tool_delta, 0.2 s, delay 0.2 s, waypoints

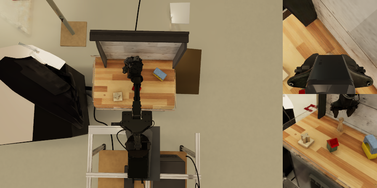R -52 1204 268, -25 94 22, 65 0 76, 42. Camera 1287, 0 99 11, 100 0 0

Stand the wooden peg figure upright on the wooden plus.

R494501514500500500501
